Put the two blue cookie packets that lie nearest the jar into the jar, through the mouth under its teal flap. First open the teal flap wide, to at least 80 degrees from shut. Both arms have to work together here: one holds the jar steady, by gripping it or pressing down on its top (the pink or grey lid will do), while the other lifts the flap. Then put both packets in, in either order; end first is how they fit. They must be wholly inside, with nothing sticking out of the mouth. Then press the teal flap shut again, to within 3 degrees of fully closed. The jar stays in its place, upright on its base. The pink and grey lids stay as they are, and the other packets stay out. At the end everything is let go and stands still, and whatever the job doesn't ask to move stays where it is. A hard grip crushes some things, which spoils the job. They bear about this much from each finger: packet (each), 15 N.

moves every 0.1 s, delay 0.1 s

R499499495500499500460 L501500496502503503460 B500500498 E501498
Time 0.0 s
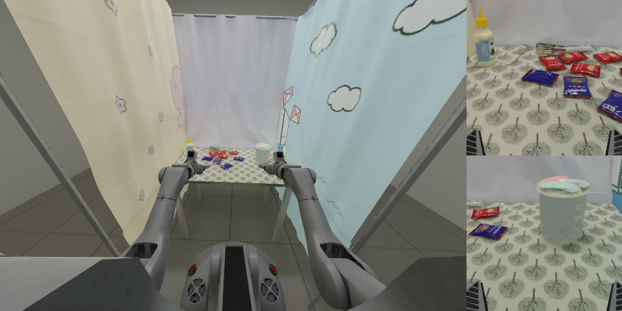C527 R564619437499543590600500501119e554597280 L448619436500544590600500500119e439596278 E500527

R498498491501497500460 L501499492505506506460
R495498480501494500460 L501498483510512512463
R494498471502493501460 L502498476513516518488
R494497462502491501460 L504500468517520525494
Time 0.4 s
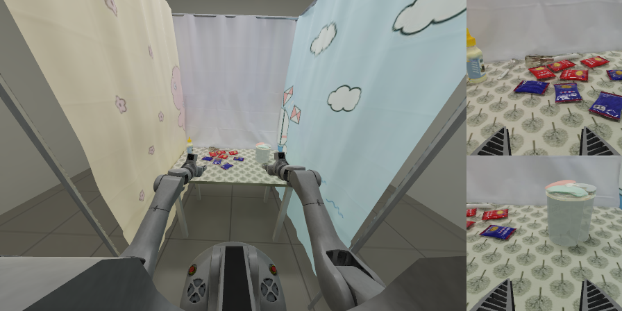C527 R562616432494541591600500507054e557599275 L450617433507535593599512488065e432598270 E500527

R494497457503489500460 L507499464519522529500
R494496455503489500475 L513499461519521532500
R493496454503489500495 L517499461519519534500
R492495455503489500500 L522496462519516535500
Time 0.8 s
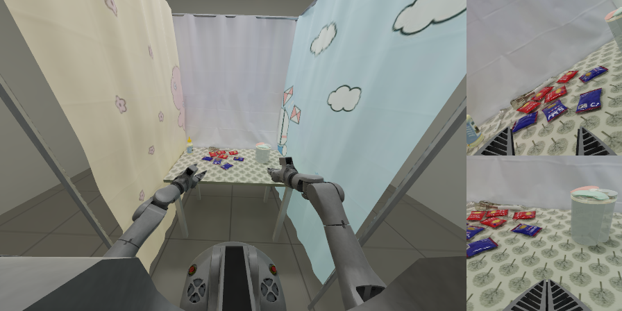C527 R558613416479536591598501522000e566604261 L455614420524516596578555471062e415595254 E500527

R492495455503489500500 L525495464519514535500
R492495455503489501500 L531492465518512536500
R491495455503488501500 L533490466517510537500
R492497459502490500500 L537488468515508538500
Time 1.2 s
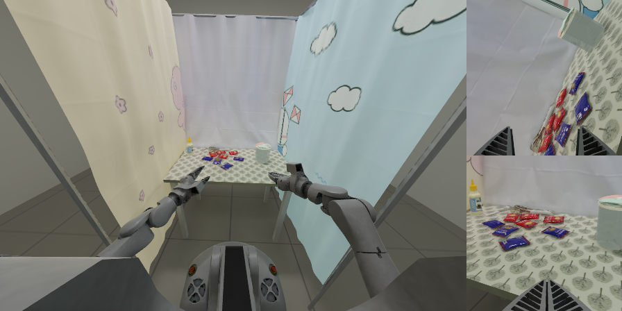C527 R555610399464532588593502537000e574605246 L466610406536507593534592480062e404588248 E500527

R493497464502491500500 L536488471514507539500
R495498475502493500500 L538486473513506539500
R497499483501496500500 L539485475512505539500
R498499491 L542482477511505539500
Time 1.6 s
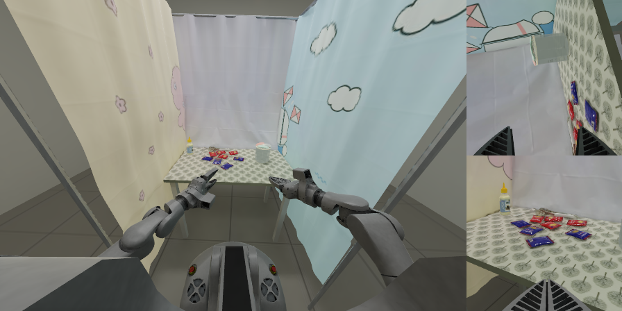C527 R552609387455529584588501547000e579604236 L484606394541512591477597498062e399583249 E500527

R500499497 L543478480510505540500
L545476482508505540500
L549475483506507540500
L545474487505507536500
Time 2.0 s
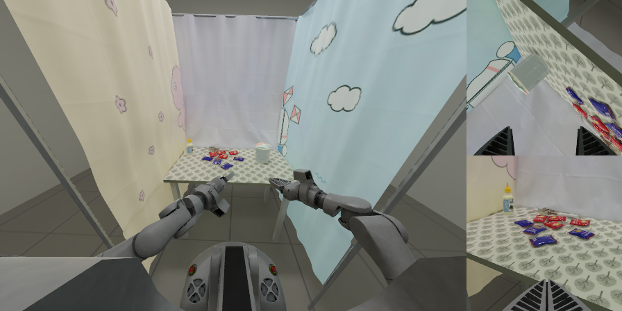C527 R552609385454529584588501548000e579604234 L502603384537527589427568509062e399581259 E500527

L540473491505507531500
L530478495504505521500
L521481498504504514500
L511489500502502507500
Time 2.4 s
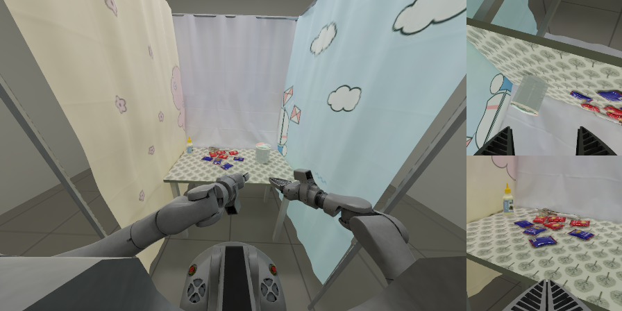C527 R552608385454529584588501548000e579604234 L516597380531537588408536518062e407581276 E500527

L504493501
hold
hold
hold
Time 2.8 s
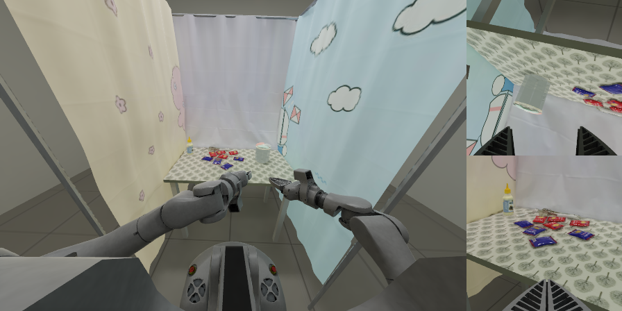C527 R552608385454529584588501548000e579604235 L518595380531537588407532519062e410581280 E500527

hold
B505500499
B510500497
B515500496
B519500495
B521499495
B522499495
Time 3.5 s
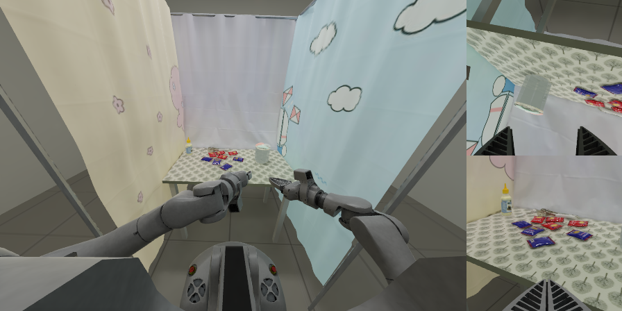C526 R553601390453529583587501549000e582597239 L519588384530537588407532518062e412574282 E500527

B522499495
B522499495
B522499495
B522499495
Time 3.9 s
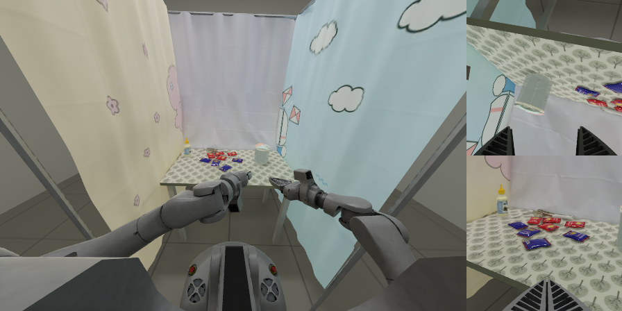C527 R551608386454529584588501548000e578603235 L517595381531537587407532520062e408581282 E500527

B522499495
B523499495
B523498494
B523498494
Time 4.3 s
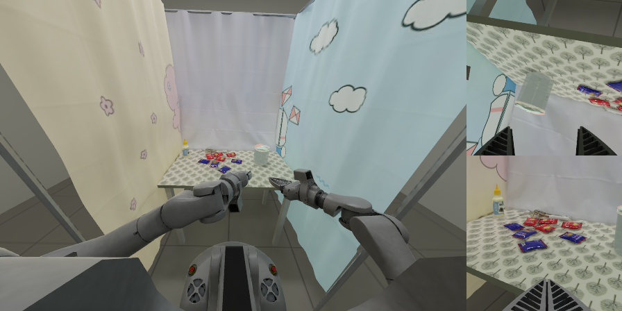C527 R551606391452529583587501550000e581602241 L517593384529537588407532517062e411579282 E500527

B522498495
B522498495
B522498495
B522498495
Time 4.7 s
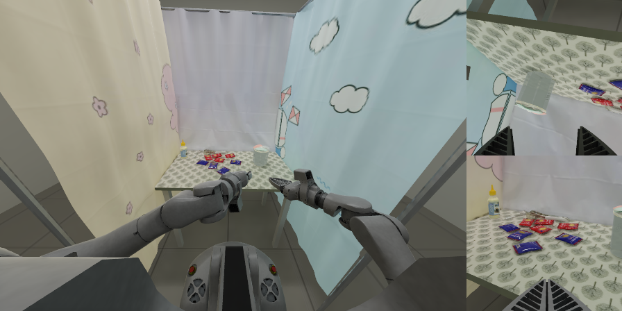C527 R550605388455529584588501547000e576601237 L516592383532537587407532520062e406578284 E500527

B522498495
B523498495
B523498495
B523498495
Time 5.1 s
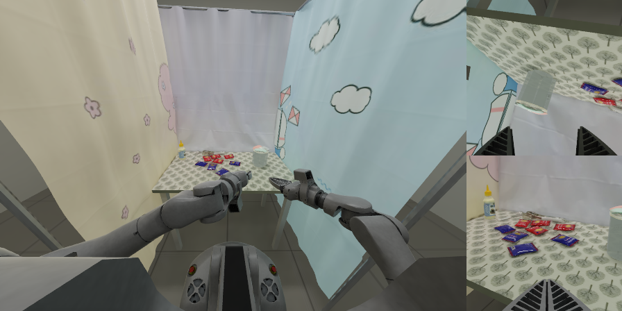C526 R553604388454529584588501547000e579600237 L518591383531537587407532520062e409577284 E500527

B522498495
B522498494
B522498494
B522498495
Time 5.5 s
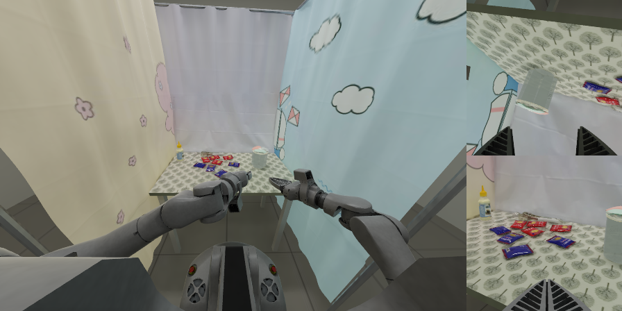C527 R550605388453529584587501549000e578601237 L515592382530537588407532519062e408578282 E500527

B522498495
B522498495
B522498495
B523498495
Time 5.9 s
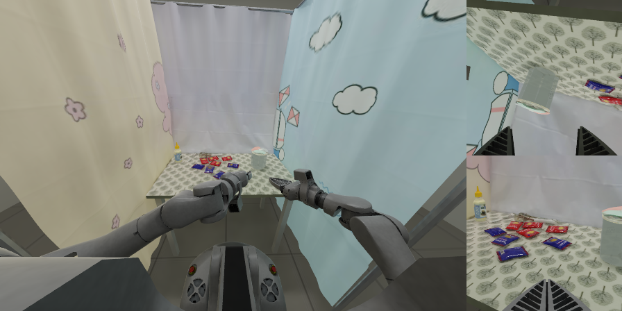C527 R550606388454529584588501548000e577602237 L516593383531537588407532519062e408579283 E500527

B523498495
B523498495
B523498494
B522498494
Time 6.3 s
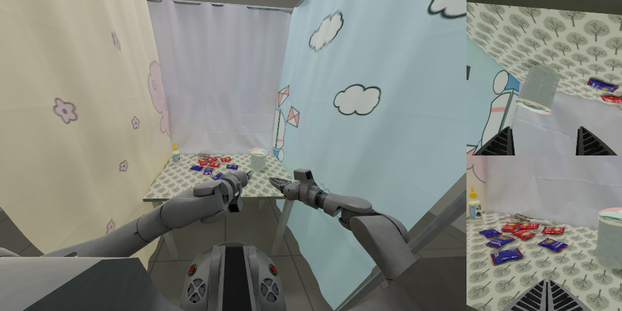C526 R551603390453529584587501549000e579599240 L517590385530537588407532519062e410576284 E500527

B522498495
B522498495
B522498495
B522498495
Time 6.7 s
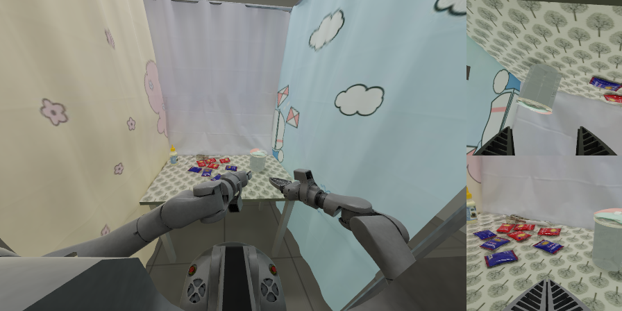C527 R551605388454529584588501548000e578601237 L516592382531537588407532519062e408578282 E500527

B523498495
B523498495
B523498495
B523499495
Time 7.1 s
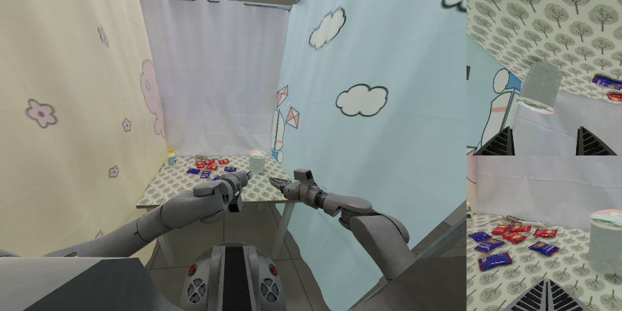C527 R552604388454529584588501548000e579600237 L517591383531537588407532519062e409577283 E500527

B522499494
B522499494
B522498495
B522498495
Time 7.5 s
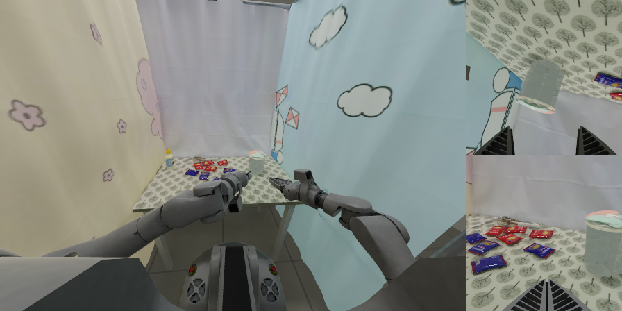C527 R551606387454529584588501548000e578602236 L517593381531537587407532520062e408579282 E500527

B522498495
B522498495
B523498495
B523498495
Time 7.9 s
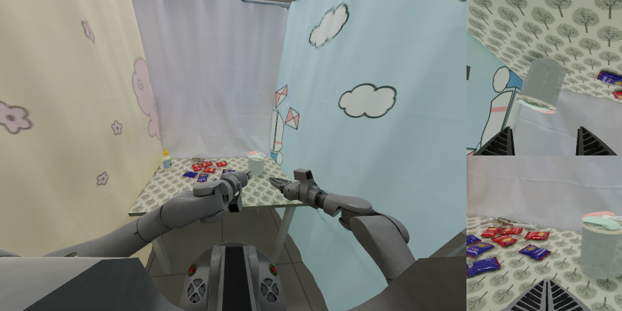C527 R552603386455529585588501547000e577599234 L518590381532537587407532521062e408576283 E500527

B523498495
B523498495
B522498495
B522498494
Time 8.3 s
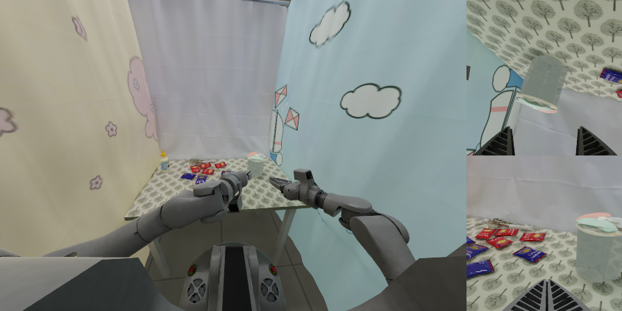C526 R546603390453529583587501549000e575599239 L512590384530537588407532518062e405576283 E500527

B522498495
B522498495
B523498495
B523498495
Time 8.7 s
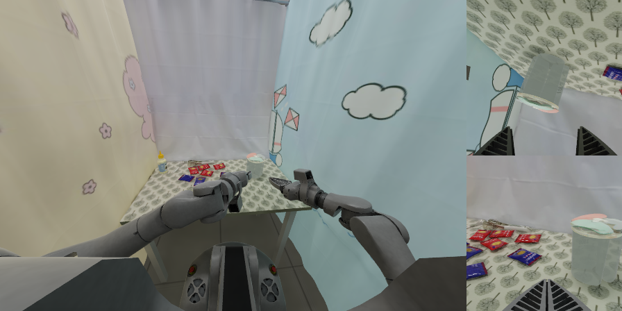C526 R554602392454529584588501548000e581598241 L520589386531537588407532519062e411575286 E500527

B523499494
B523499495
B522499495
B522498495
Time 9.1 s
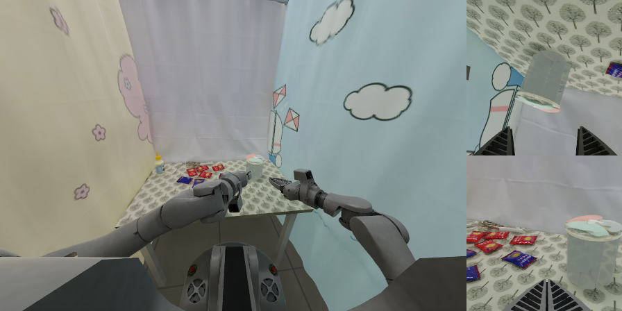C526 R551604390454529584588501548000e578599239 L517591384531537588407532519062e408577285 E500527

B522498495
B522498495
B523498494
B523498494
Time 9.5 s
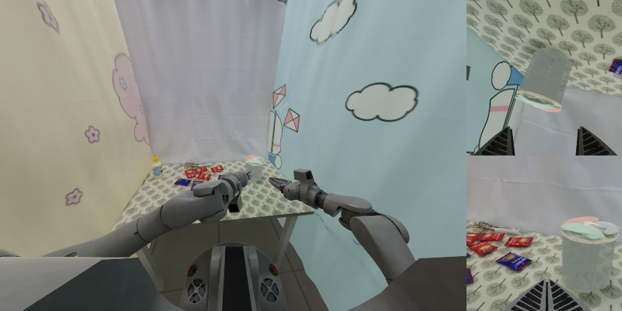C526 R549604391454529584588501548000e576600240 L515591386531537588407532519062e407577286 E500527

B523498495
B523498495
B522498495
B522498495
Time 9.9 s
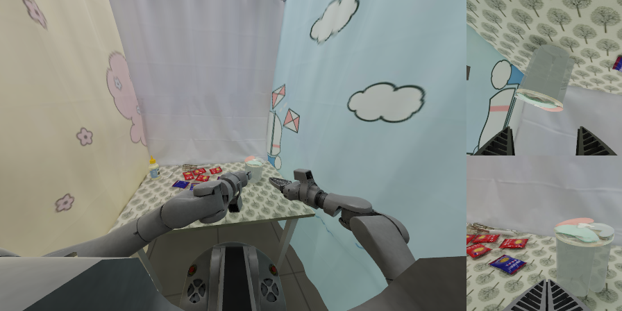C526 R553607390454529584588501548000e579602239 L518594384531537587407532520062e410580285 E500527

B522498495
B522499495
B523499495
B523499495
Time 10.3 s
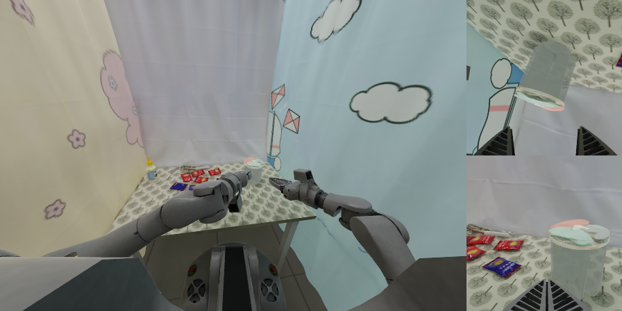C527 R551603388454529584588501548000e578599237 L516590382531537588407532519062e408576282 E500527

B523498495
B523498495
B522498494
B522498494
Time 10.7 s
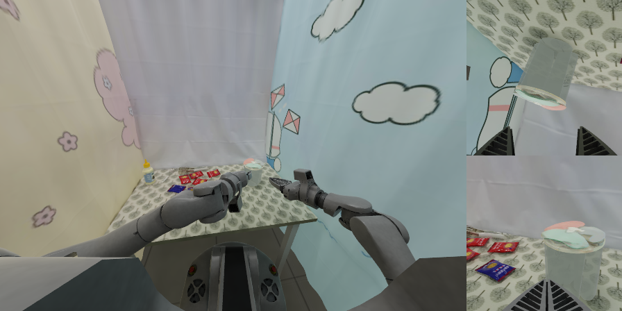C527 R550606388454529584588501548000e576602237 L515593382531537587407532520062e407579283 E500527

B522498495
B522498495
B523498495
B523499495
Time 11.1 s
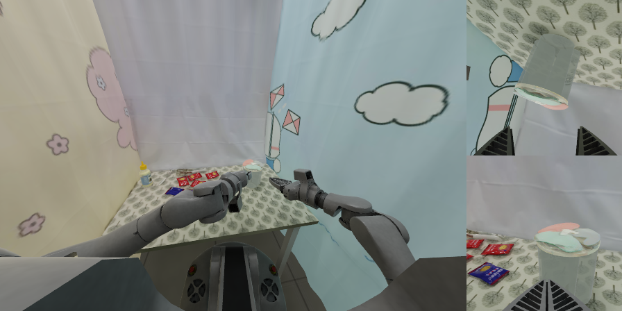C526 R550603391454529584588501548000e577599240 L515590385530537588407532519062e407576285 E500527

B523499495
B523499495
B523498494
B522498494
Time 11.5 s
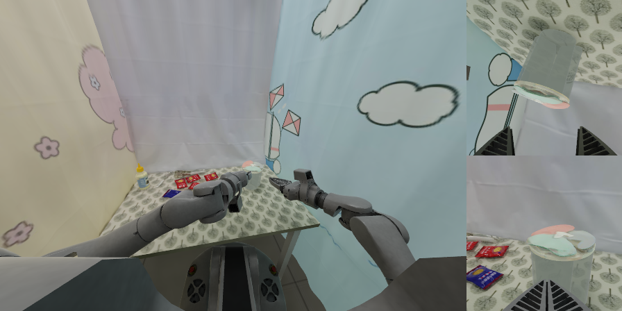C526 R550605388455529584588501547000e575600237 L515592383532537587407532520062e406578284 E500527

B522498495
B522498495
B523498495
B523499495
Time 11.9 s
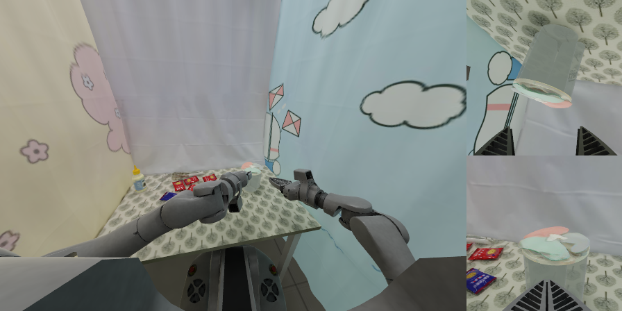C527 R553605392454529584588501547000e579601241 L519592386531537587407532520062e410578287 E500527

B523499495
B523499495
B523498495
B522498494
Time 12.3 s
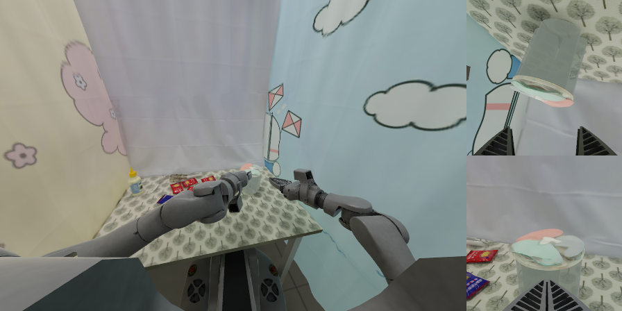C527 R550605390454529584588501548000e576600239 L515592385531537588407532519062e407578285 E500527

B522498495
B522498495
B522498495
B523499495
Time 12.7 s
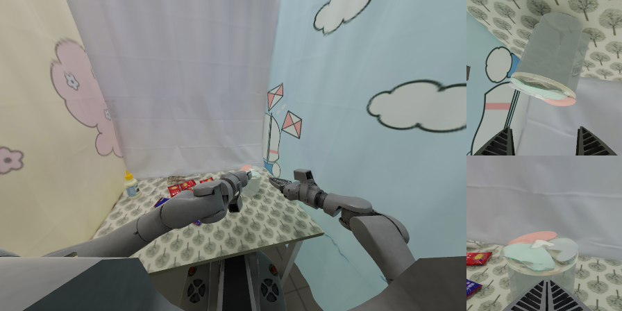C526 R549606391455529585588501547000e574602240 L515593386532537587407532520062e405580287 E500527

B523499495
B523499494
B523499494
B523498495
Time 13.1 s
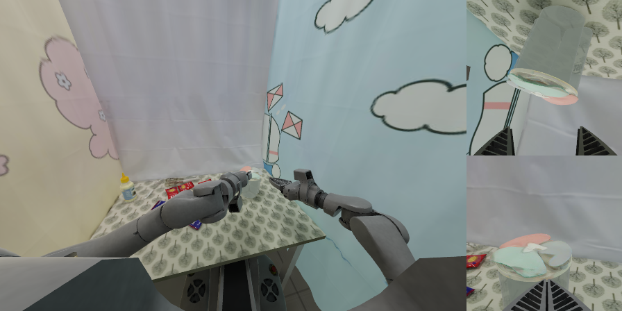C527 R551608388454529584588501547000e577603237 L516595383531537587407532520062e408581284 E500527

B523498495
B523498495
B518498496
B512499498
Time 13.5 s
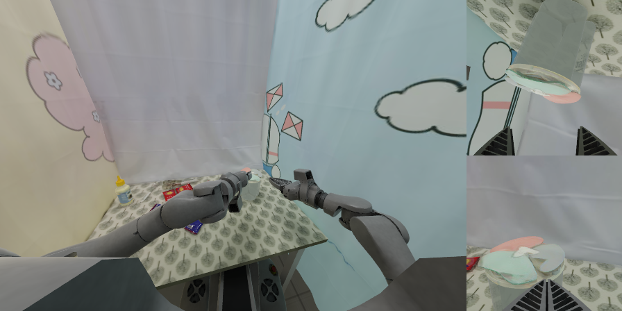C527 R547607388454529584588501548000e574603237 L513594382531537588407532519062e405580282 E500527

B508499499
hold
hold
hold
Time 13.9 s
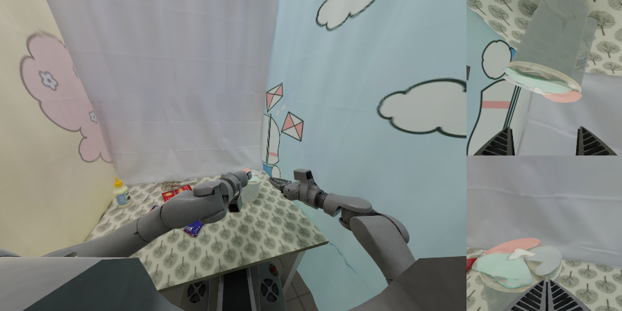C527 R551605388454529584588501548000e578601238 L516592383531537588407532519062e409579283 E500527

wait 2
R500500505500500500540 L503506500501499502500
R501500509500501500540 L506511499501498504500
R502500520500503500540 L511521499502496509500
R502500528500504500540 L515527501504495512500
R503499534500504500540 L519532501505495513500e545527496
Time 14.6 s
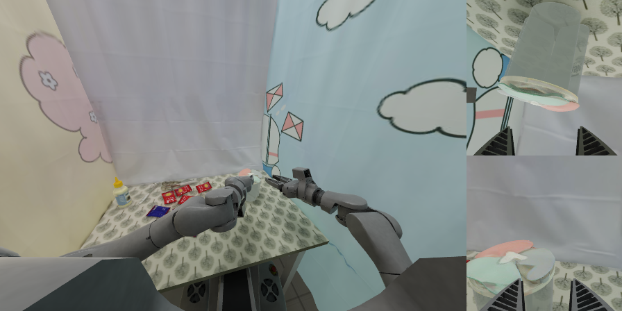C527 R551605393456529585589501546054e577601242 L519599382524538590404522516062e416583284 E500527

R503499535500504500540 L519534501505495514500e548528490
R503499536501504500540 L521536497502496512500
R503498536501504500527 L517528501502496509500
R503497536501504500510 L510514509502497505500e526511492
